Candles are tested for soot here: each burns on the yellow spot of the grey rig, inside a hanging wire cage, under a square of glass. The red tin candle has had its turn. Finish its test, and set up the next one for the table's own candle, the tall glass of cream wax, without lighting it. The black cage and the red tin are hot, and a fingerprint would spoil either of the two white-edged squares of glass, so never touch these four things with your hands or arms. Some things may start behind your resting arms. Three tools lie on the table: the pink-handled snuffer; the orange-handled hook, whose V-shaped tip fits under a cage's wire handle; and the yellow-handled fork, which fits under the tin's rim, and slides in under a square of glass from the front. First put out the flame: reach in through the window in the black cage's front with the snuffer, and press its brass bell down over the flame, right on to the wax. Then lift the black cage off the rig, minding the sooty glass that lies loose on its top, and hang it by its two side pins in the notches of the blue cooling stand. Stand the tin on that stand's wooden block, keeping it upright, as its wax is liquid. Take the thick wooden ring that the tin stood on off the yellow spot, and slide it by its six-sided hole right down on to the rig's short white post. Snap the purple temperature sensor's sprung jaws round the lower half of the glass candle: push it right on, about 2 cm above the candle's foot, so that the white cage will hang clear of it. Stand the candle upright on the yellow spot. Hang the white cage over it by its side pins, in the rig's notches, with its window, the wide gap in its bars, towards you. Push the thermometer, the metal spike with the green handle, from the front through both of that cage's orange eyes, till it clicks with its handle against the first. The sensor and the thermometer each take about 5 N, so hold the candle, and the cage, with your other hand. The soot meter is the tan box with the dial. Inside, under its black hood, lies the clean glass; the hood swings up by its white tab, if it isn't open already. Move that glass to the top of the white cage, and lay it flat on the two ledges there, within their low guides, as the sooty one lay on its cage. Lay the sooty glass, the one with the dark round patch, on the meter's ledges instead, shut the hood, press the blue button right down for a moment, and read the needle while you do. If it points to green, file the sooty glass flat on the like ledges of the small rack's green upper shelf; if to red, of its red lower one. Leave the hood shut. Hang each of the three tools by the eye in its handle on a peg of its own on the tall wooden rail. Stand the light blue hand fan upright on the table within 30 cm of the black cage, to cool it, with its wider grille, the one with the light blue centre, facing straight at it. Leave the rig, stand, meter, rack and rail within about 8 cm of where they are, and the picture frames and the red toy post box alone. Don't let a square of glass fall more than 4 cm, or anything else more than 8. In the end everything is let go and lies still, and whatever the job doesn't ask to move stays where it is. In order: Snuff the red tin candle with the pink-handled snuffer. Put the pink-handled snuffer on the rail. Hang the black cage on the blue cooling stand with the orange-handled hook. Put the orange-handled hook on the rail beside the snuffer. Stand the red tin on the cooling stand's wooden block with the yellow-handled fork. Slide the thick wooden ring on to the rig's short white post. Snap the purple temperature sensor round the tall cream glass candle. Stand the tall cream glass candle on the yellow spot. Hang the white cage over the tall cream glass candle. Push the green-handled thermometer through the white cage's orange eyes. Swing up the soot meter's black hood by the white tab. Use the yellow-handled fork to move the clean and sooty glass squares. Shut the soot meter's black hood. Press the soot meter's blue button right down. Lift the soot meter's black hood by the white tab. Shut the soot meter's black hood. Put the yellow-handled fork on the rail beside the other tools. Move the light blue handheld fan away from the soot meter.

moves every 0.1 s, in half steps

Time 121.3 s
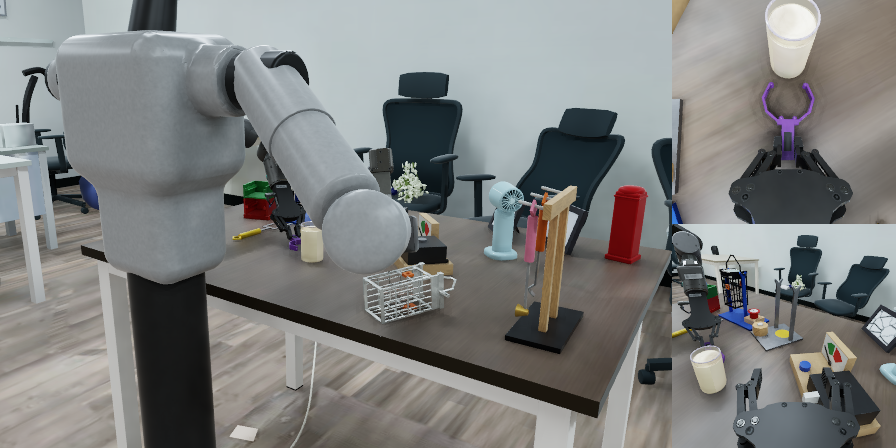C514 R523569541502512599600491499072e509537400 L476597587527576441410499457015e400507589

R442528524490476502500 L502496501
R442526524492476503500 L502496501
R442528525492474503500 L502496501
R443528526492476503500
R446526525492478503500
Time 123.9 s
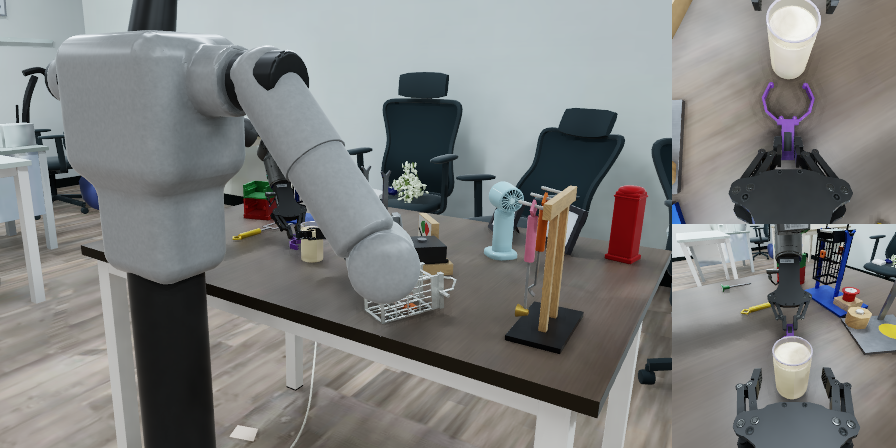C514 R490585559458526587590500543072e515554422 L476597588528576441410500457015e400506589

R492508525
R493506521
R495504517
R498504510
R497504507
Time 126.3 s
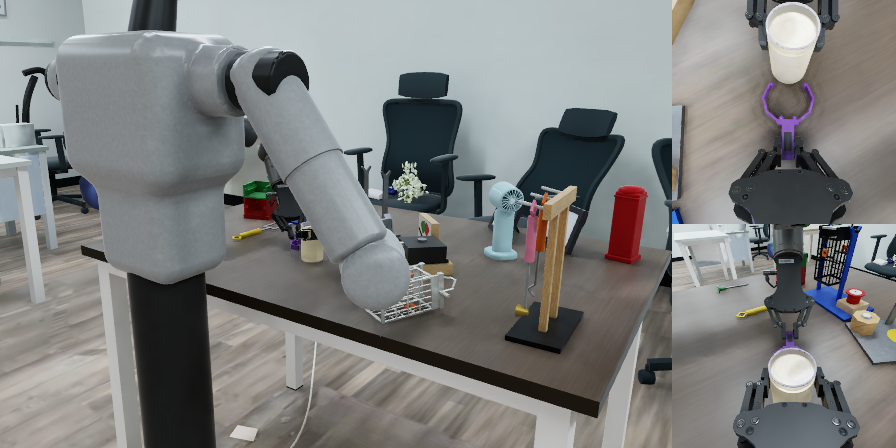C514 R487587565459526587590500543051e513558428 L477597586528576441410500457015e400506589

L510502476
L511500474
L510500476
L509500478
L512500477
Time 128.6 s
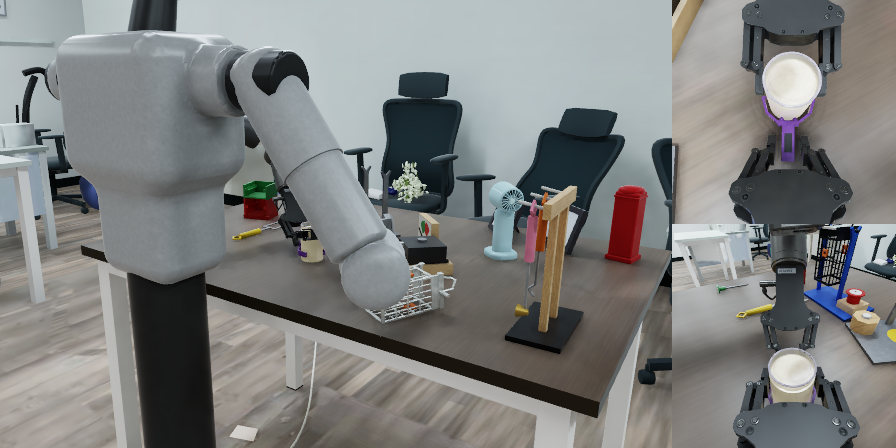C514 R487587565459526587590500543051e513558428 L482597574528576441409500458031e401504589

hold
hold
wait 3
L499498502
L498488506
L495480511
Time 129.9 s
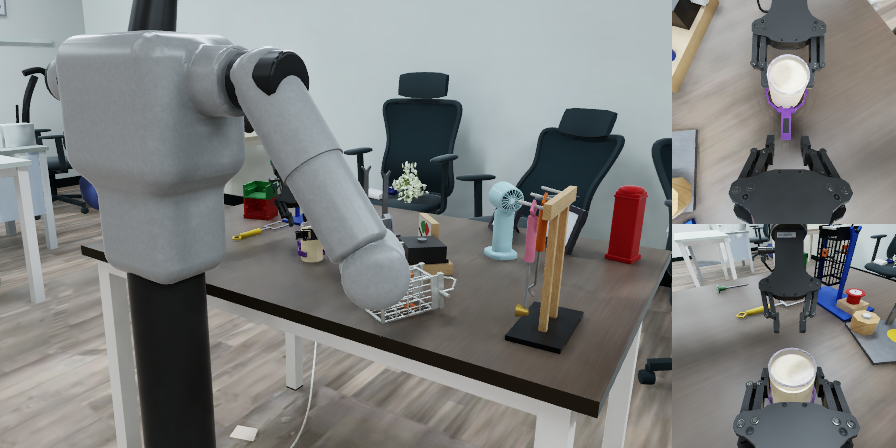C514 R487587565459526587590500543051e513558428 L480586580527575440409500458032e398499589

L495480513
L497490507
L498496504
hold
hold
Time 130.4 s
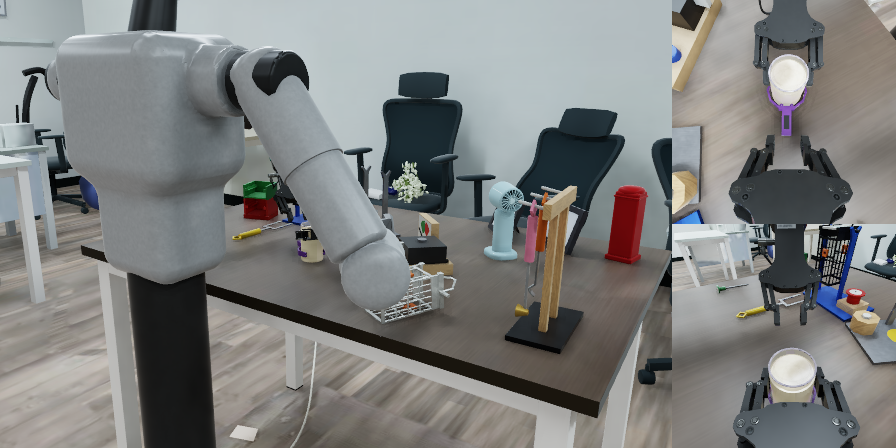C514 R487587565459526587590500543051e513558428 L479584581528575440409500458032e397498590

R500500500500500500523
R500500500500500500523
R500500500500500500519
hold
hold
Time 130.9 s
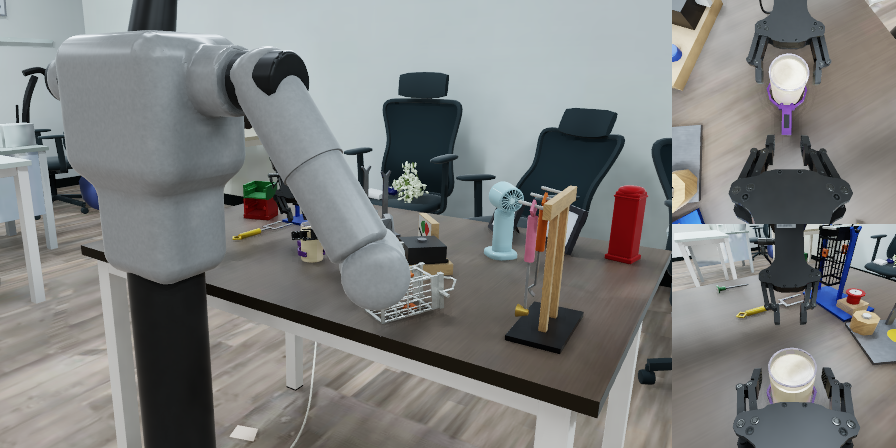C514 R487587565459526587590500543072e513558428 L479584581528575440409500458032e396498590

hold
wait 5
R502498494 L501500498501498498540
R505496489 L500500496499496497540
R512492477 L499500493496488494527
R518488467 L499500491493482491509
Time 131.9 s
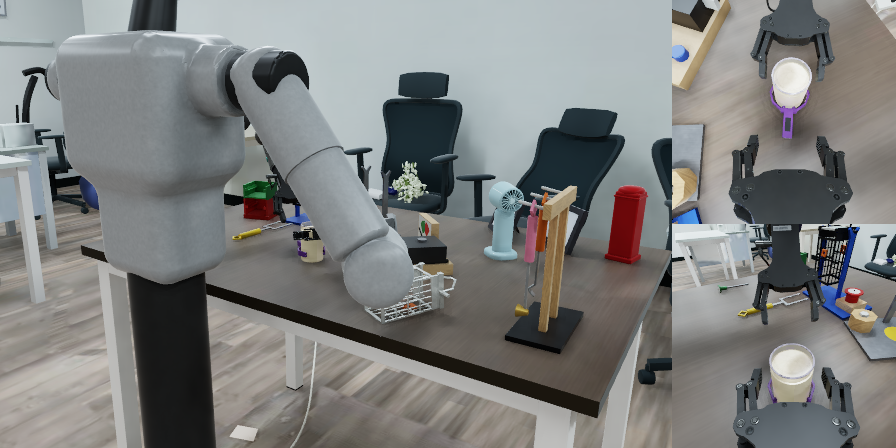C514 R488586562458526587590500543072e514556425 L479584580534573441412502452071e393497590

R535482458500504500500 L497500486490478487500
R545476454497508501500 L499500482489474485500
R534484471 L495502485493484491500
R538482477498508499500 L495502485493486491500
R552476474497512501500 L500500485492480488500
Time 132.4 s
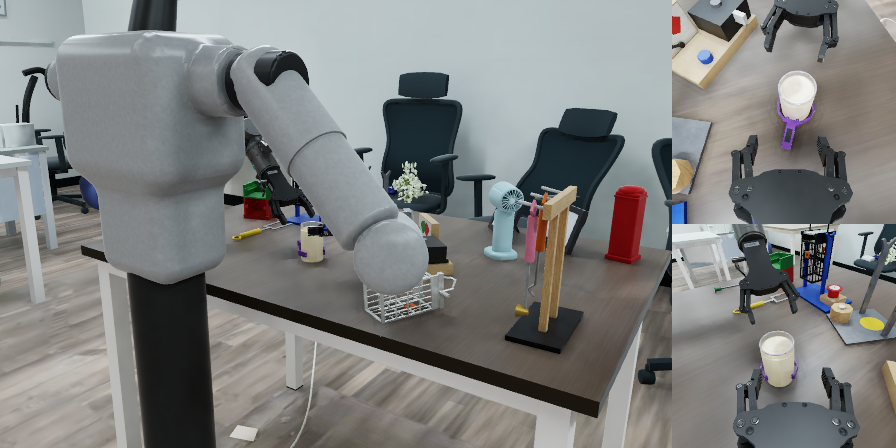C514 R498581553464527589593502537072e517548416 L480583577553564444423508436072e381499591

R555476473498512499500 L495502485492480488500
R558476476496514498500 L494502482490478487500
R561474478496516500500 L495502481489476485500
R547480485498512499500 L494504482491482490500
R535486489498508499500 L493504480491480490500
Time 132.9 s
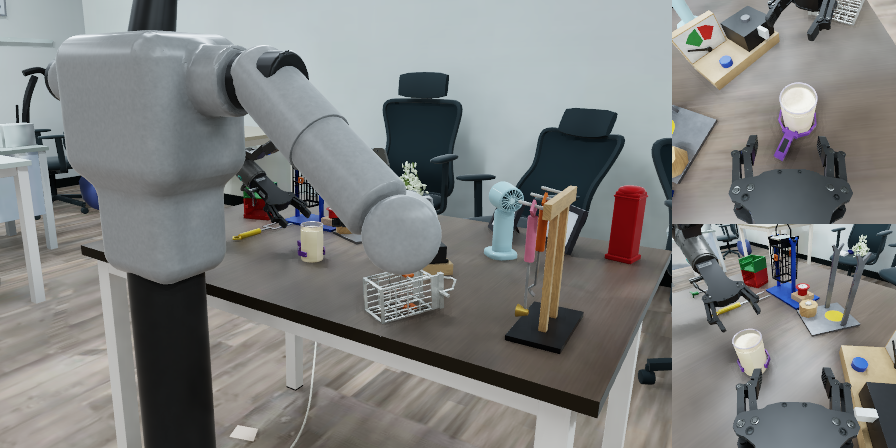C514 R512575548474530592596503527072e519540410 L480582574570553453439511422072e369502589

R535484489497508501500 L498500480490472483500
R525490491498506499500 L494504474486470481500
R510496496 L492504473485470483500
L492504473485470483500
L495504472485470483500
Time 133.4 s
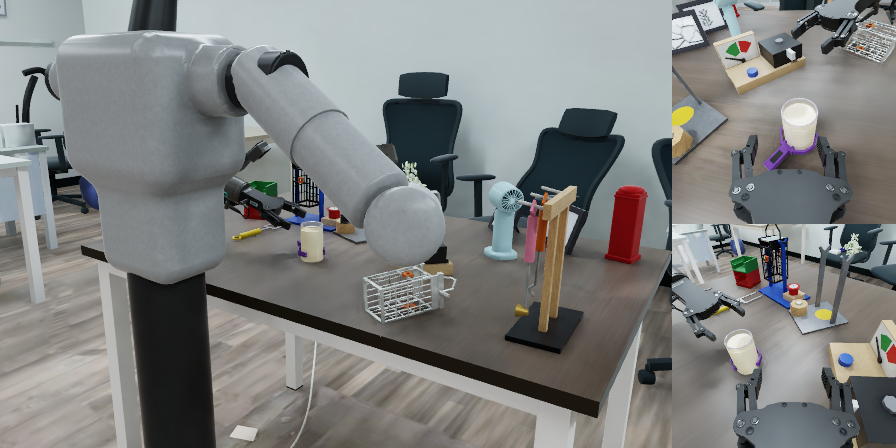C514 R516574547476531592597503524072e519537408 L480582570589535471466511407072e359507586

L496506472486472487500
L498504473488478493500
L499502478490482494500
L501502481491484496500e492522494
L501504483490486498500
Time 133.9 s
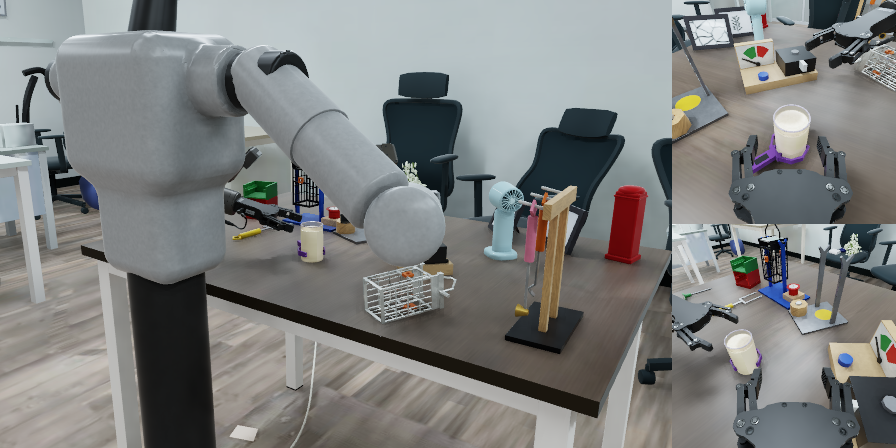C514 R516573547477531592597503524072e519537408 L480582565595527486485504401072e356512584

L504498486493488497500
L502500490494490498500
L504498491496494498500
L503498493
L502500494
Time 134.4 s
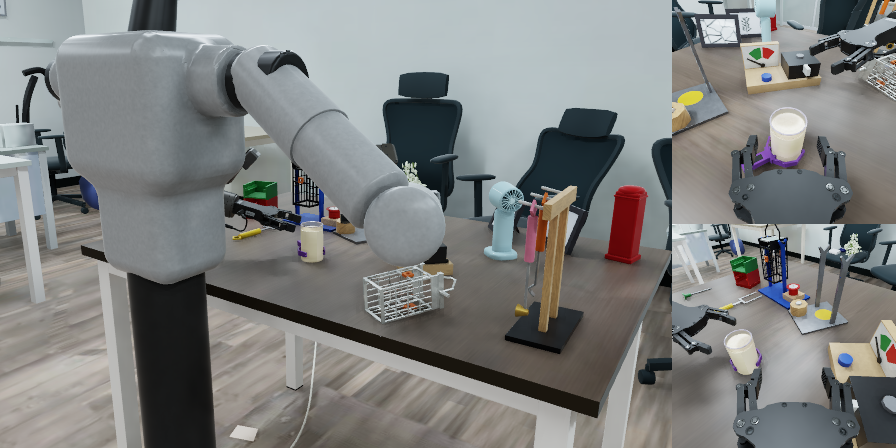C514 R516574547477531592597503524072e519537408 L480582564596525491491501400072e356514584

hold
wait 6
L504502500
L509504499
L518510499
L524514499
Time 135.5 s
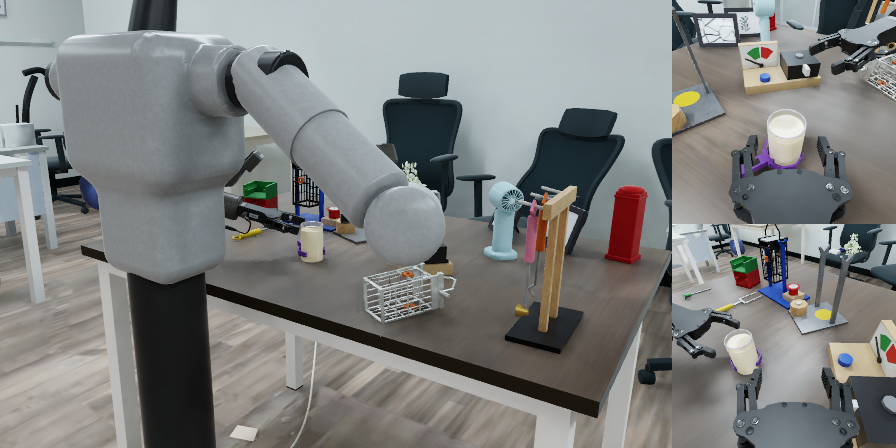C514 R516574547477531592597503524072e519537408 L483583563596525491491501400072e358516585

L517510501
L514510502
L515512500
L515510500
L513508501
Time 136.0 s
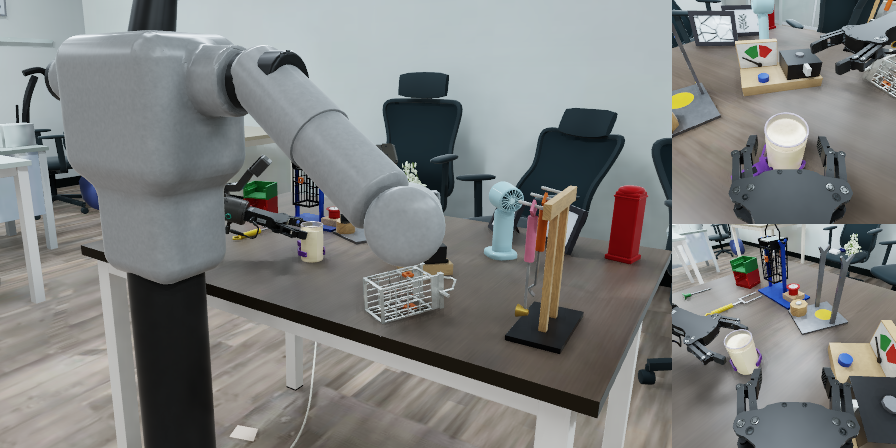C514 R516574547477531592597503524072e519537408 L487586562596525491491501400072e363518586

L508506501
L508506501
L510508502
L508506501
L506504500
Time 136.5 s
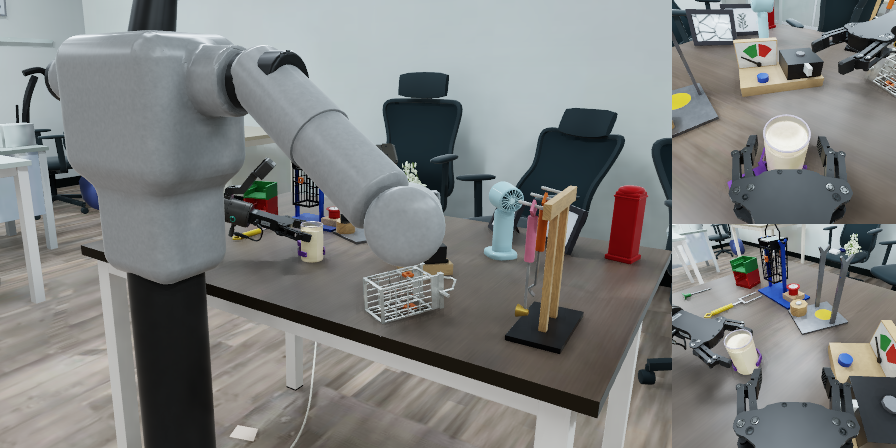C514 R516574547477531592597503524072e519537408 L489587562596525491491501400072e366519586

L506504502
L503502503500498500460
L499502502500498500460
L500500500500498500460
L500500500498500499460
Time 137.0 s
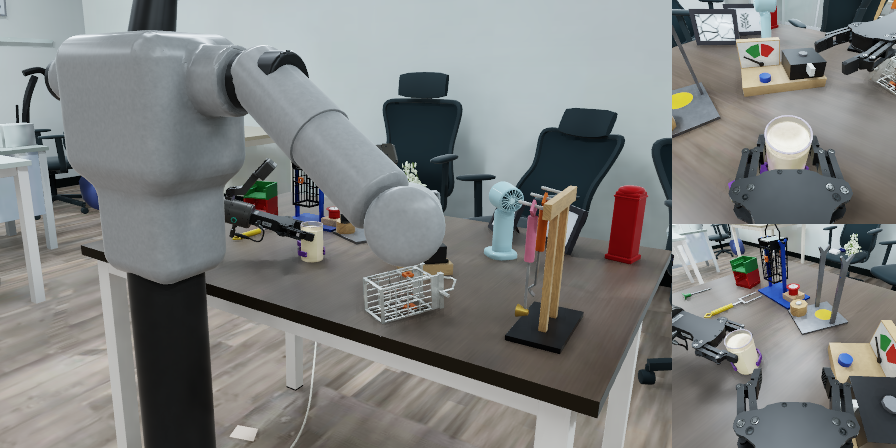C514 R516574547477531592597503524072e519537408 L490587563597525492492501400050e366520586

L501500498498500499460
L500500500500500500460
hold
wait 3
L500496500
L500492500
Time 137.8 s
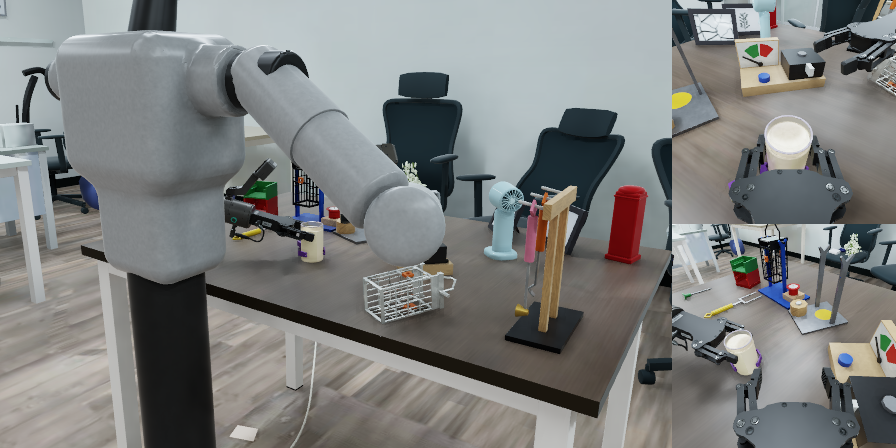C514 R516574547477531592597503524072e519537408 L490587562596525492492500400050e366520586

L501482503
L503474508500498500490
L511468520501492498490
L518464529501490498490
L524464541499486497490
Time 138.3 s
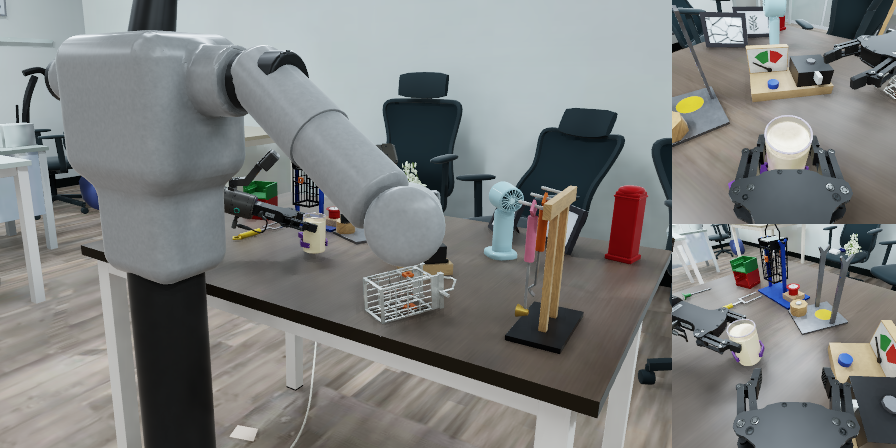C514 R516574547477531592597503524072e519537408 L492582567596526498498500400050e366517587

L530462552501480498490
L534472558501478498490
L539476558502480496490
L528486547501484498490
L527488548501482498490
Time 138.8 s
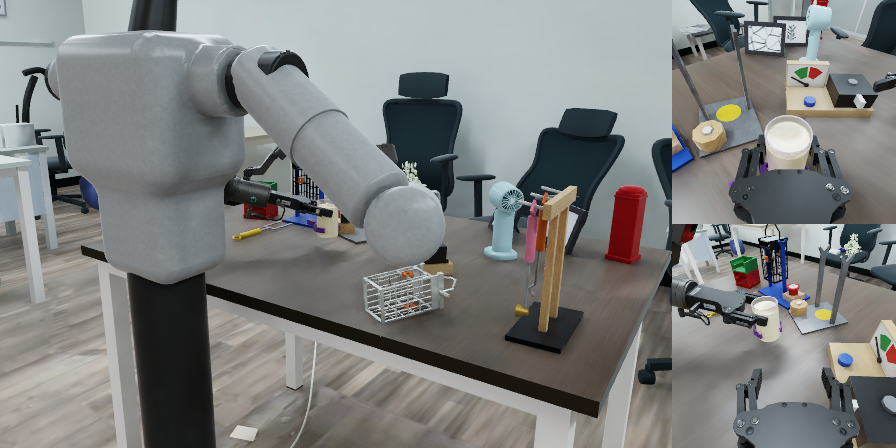C514 R516574547477531592597503524072e519537408 L499578581595526515516500401050e370517588

L534488560501478498490
L531488550501482498490
L529488549501482498490
L532490557501480498490
L529488549501484498490
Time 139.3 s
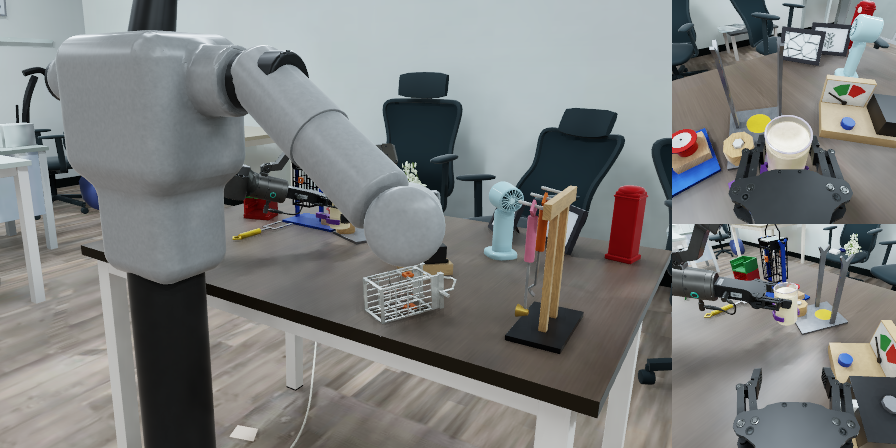C514 R516574547477531592597503524072e519537408 L506576595591526532533500406050e377519588

L524490541501486498490
L521492537501486498490
L521492533501488498490
L516492524501492498490
L511494520501492498490
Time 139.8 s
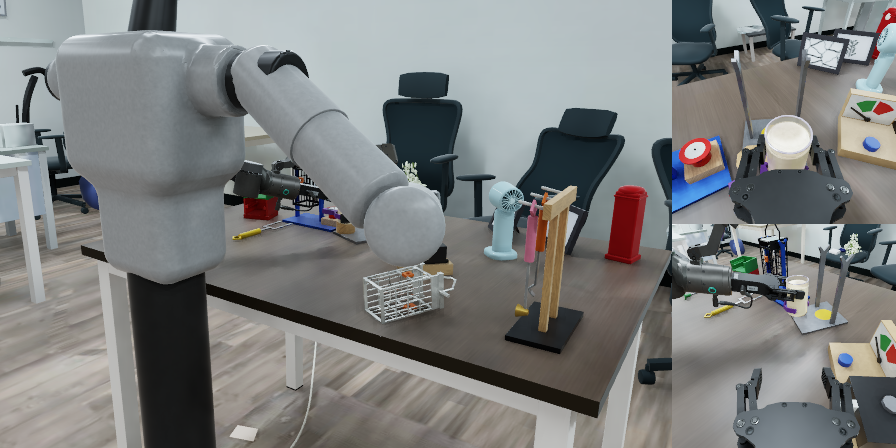C514 R516573547477531592597503524072e519537408 L510575602588525541542501409050e382521588

L509494519500492500490
L511494515
L511492515501496498490e505510498
L509492515501494498490e505510498
L507494514
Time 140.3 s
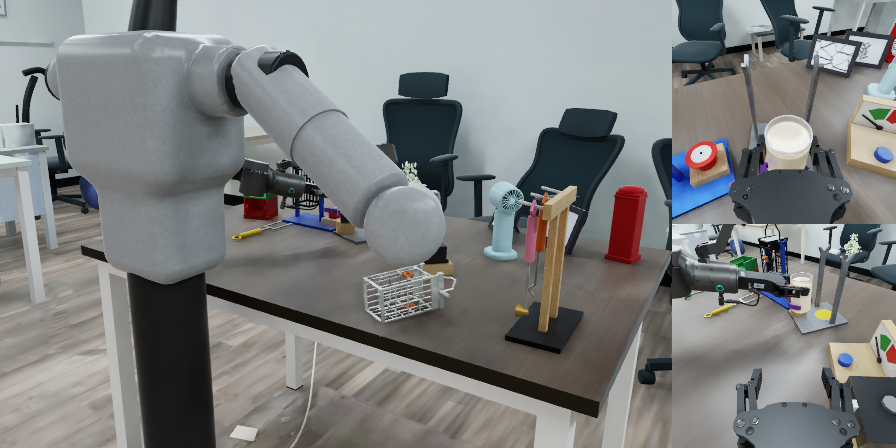C514 R516573547477531592597503524072e519537408 L512575606585526545547501412050e384522588

L507494514501496498490
L507494509
L506494502
L503494503
L501494503
L501494503
L501494503
L501494503
L501494503
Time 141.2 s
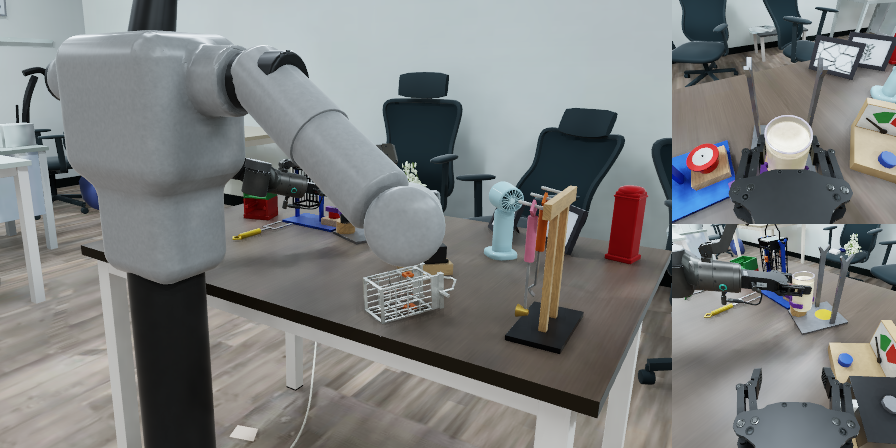C514 R516573547477531592597503524072e519537408 L513575607585526546548501412050e385522588

L501496503
hold
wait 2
L507498505
L512498507
L527498513
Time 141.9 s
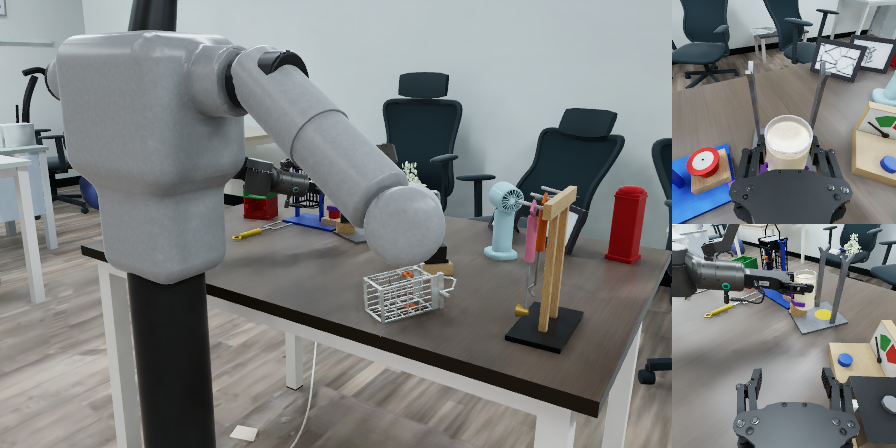C514 R516573547477531592597503524072e519537408 L515574608585525547548500412050e387522588

L537500520
L546498530
L551498532
L546504530
L538512523
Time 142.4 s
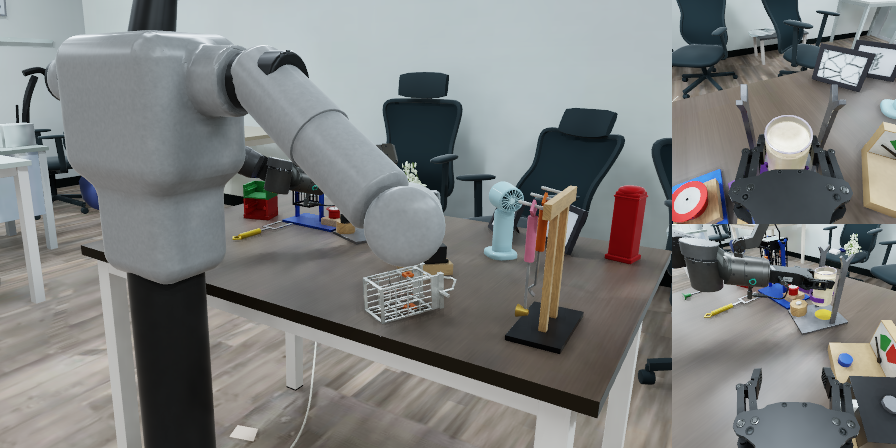C514 R516573547477531592597503524072e519537408 L526575615585525547548501412050e396524586

L522528514
L511534505
L504528502
L503524499
L501522498
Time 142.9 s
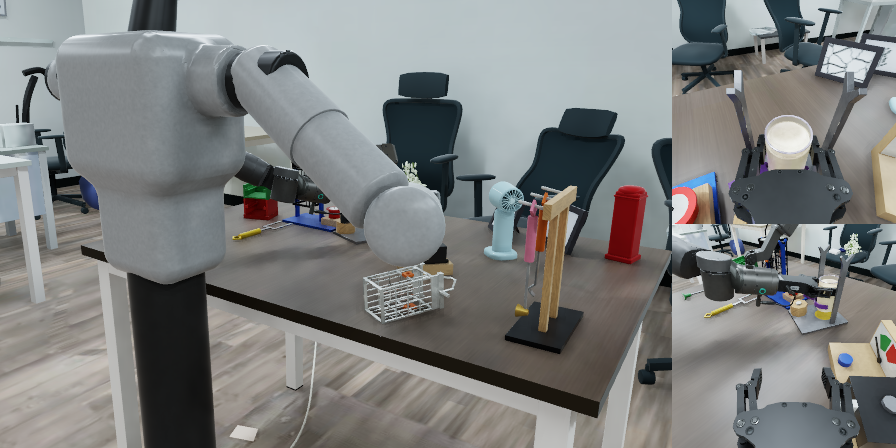C514 R516573547477531592597503524072e519537408 L528581617585525547548500412050e400527584

L499520497
L499518497
L502512496
L502514496
L501516498
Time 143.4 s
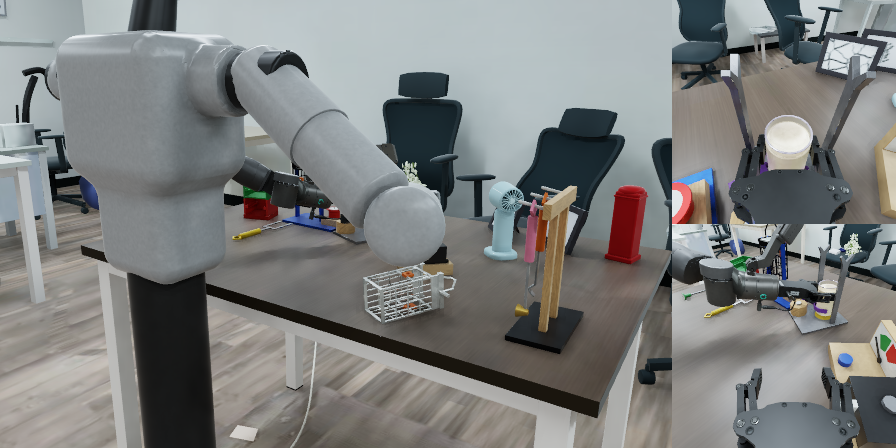C514 R516573547477531592597503524072e519537408 L528584617585525547548500412050e401529583

L499514497
L500510496
L502506496503502499514
L501504498502502501511
L499504497499500502509
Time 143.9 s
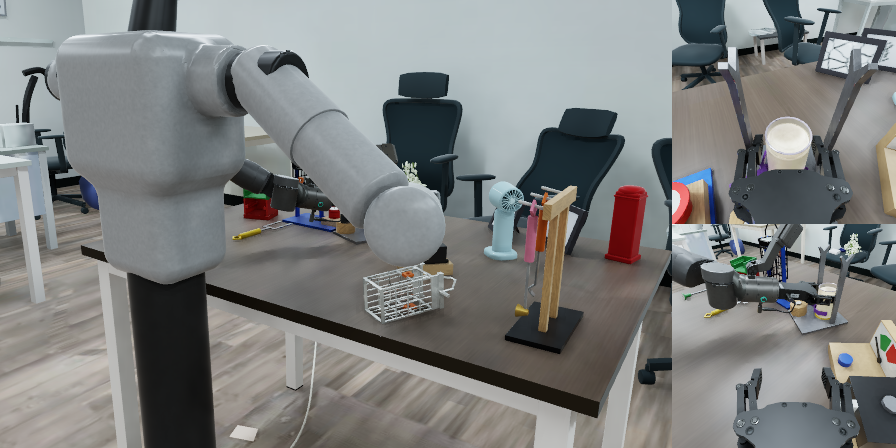C514 R516573547477531592597503524072e519537408 L528585617585524547548501412060e401530583

L499506497
L499508497
L499508497
L499508497
L499506497
L499506497
L499508497
L499508497
L499508497
L499506497
L499506497
L499506497
L498506499
L498506499
L499504497
L498504499
L498504499
L499504497
L499504497
L498504499
L499504497
R500500500501498498500 L495504496
R500500500499496497500 L490502494
R498498499499488493500 L477498488
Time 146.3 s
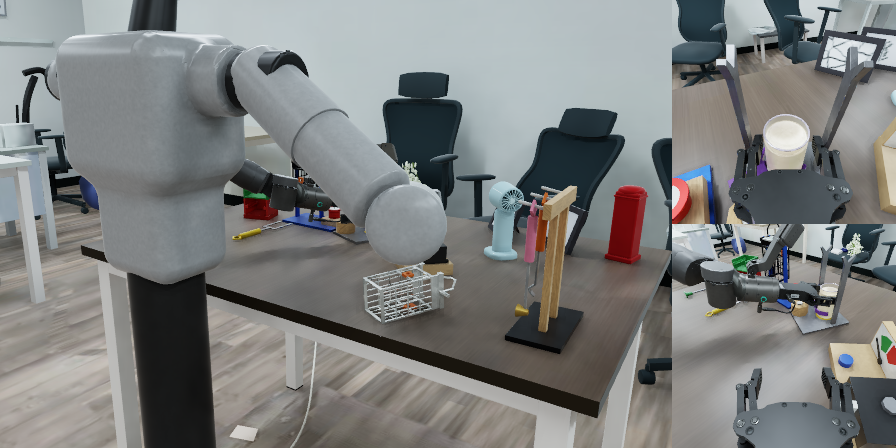C514 R515573546474531591596502526072e520537409 L527585616585524547548501412060e400529583

R498496499500482489500 L468494484
R500496500500478485500 L451492482
R498496499499472482500 L439492481497498503500
R498494499499472482500 L427498487493494506483
R502494501499474482500 L427500489492494508483
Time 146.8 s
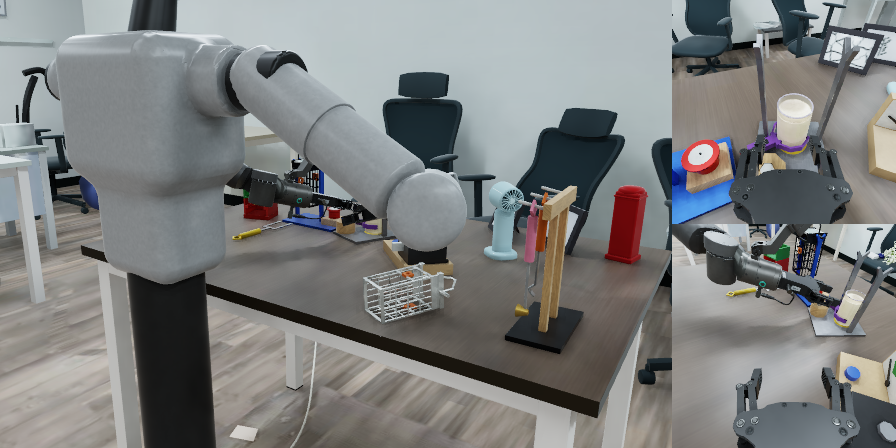C514 R514572546459537583587490548072e526534413 L513583612583528549551499414050e388526587

R499494502499480487500 L440502494494496508489
R501494503501482487500 L440502499492494508500
R498496499501480487500 L430504501492492510500
R500496500499480487500 L425508503492492510500
R499498502499488491500 L454504500493496506500
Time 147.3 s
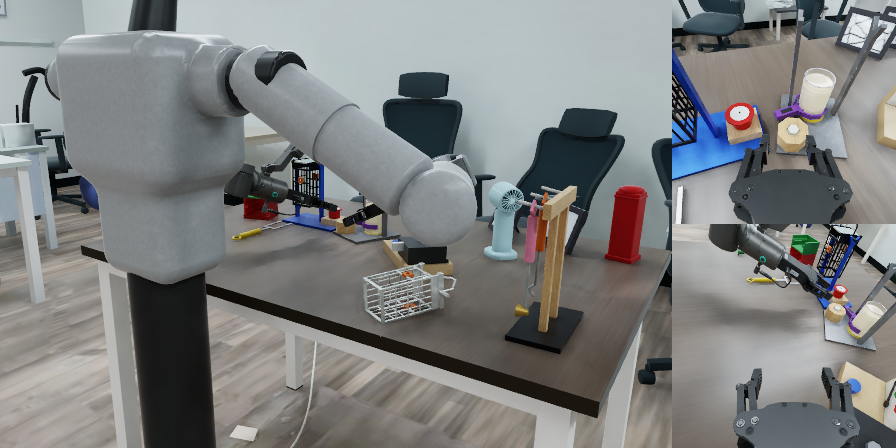C514 R513571546450543575576481562072e530535418 L497583613578537551556497417044e374521588

R501496503500488494500 L454504502493494506500
R496498498500480489500 L438504502492492508500
R499494502501480487500 L424506505491490511500
R499494502501488492500 L452506501494494508500
R499496502499486491500 L452502501493496506500
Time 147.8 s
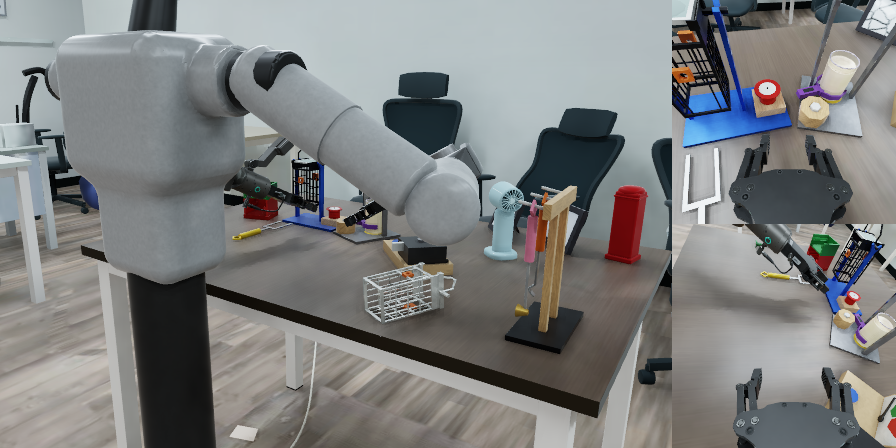C514 R513571546443548567564475572072e532536423 L483584613572545553561496421044e365517586

R498498499498480488500 L435506501490494509500
R498494504501480487500 L423506507492490510500
R499496502501488492500 L454504502495494507500
R499496502500488494500 L452506500493494506500
R498498499498482488500 L436504501492492510500
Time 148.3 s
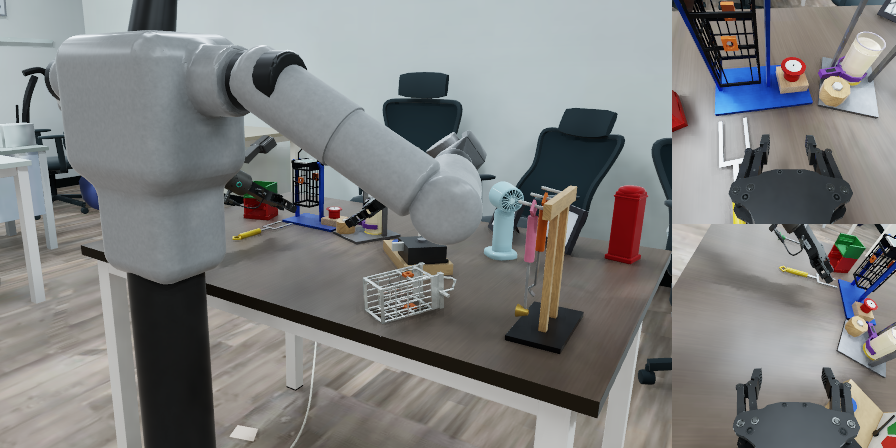C514 R512570545438554557550471581072e535537429 L468585614565553555567495426044e354513583

R497494501499478487500e522484531 L422506504491492511500
R499494502501486492500e520478519 L452502501493494506500
R502498501499488491500 L452504501493494506500
R498500499498482488500 L437506500492494508500
R497494501501478487500 L424506505492490510500
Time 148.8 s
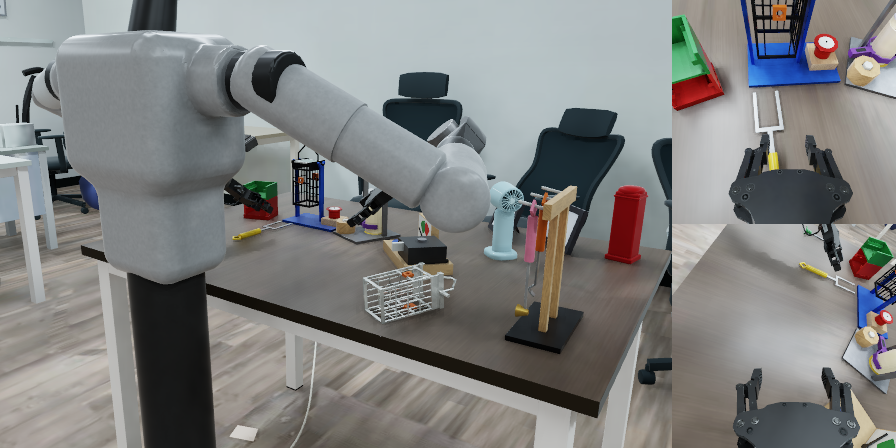C514 R511569545436560547533467588072e538534435 L453586616557561555572495431044e343509578

R499496502500486494500e518476519 L452504501493494506500
R500498500499488493500e520468515 L454502502493494506500
R505500493497482486500 L437506500490492509500
R500498494499478487500 L425504503490490509500
R500496500501488492500 L454500502493494506500
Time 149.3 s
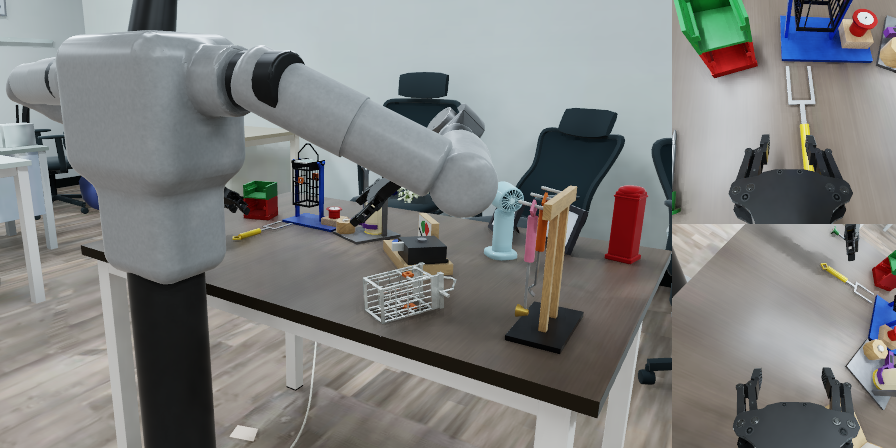C514 R511568544435566537517466592072e542531441 L438587617549569554577495436044e334506571

R506500492499488493500e516470509 L454500502495494507500
R511504479496480490500e518460510 L441502501492494508500
R520506474495480485500 L427504504490492509500
R511504483498488490500 L453500504494494504500
R517506475497488492500 L455500505496492505500
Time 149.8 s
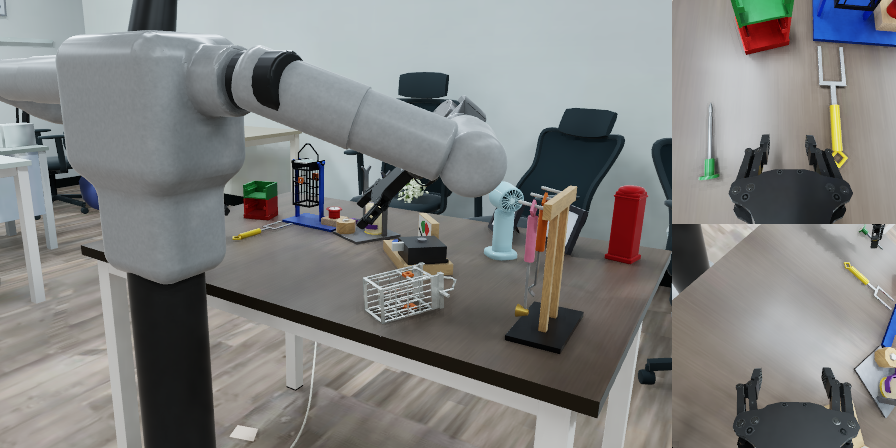C514 R513569539436572526501467594072e544524443 L424588617541575552581496441044e327503563

R524510458494482489500e518436494 L441502501492492508500
R534512451493480486500 L427502504490490509500
R522506468495488491500 L454500502493494506500
R524510463493488491500 L455500505495494507500
R531514446494482489500 L442502504492492508500
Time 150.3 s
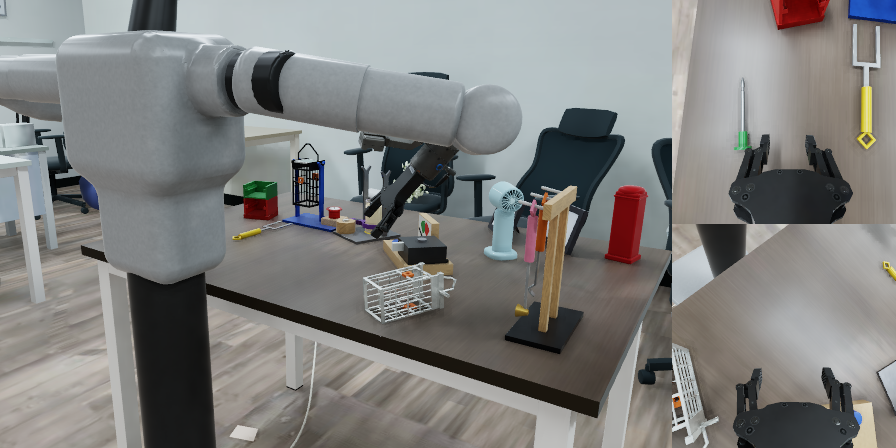C514 R518572528440579513484472595072e547511442 L410589618533581548584498446044e322501556

R542514437493480486500 L430502507492490508500
R527508461493490491500 L458500506496494505500
R524508463493490491500 L468500504497496503500
R531512446493482491500 L464500502494496504500
R538514436492480488500 L456502506495494507500
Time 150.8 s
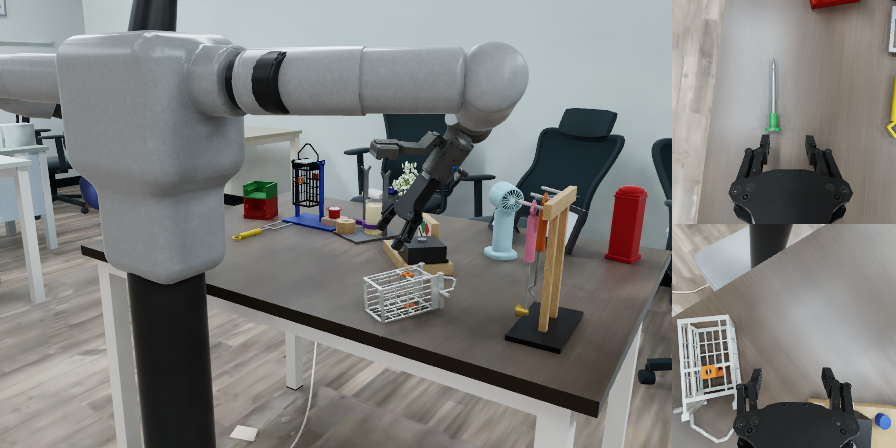C514 R526575515446584500468480592072e548500440 L399589618526585546587500451044e319500550

R527508461493490491500 L474500504
R524508463495488491500 L485500500
R529510451493482491500e496466498 L487500499497498501500
R530512450493484491500 L489502500
R523508466495488491500 L490500502
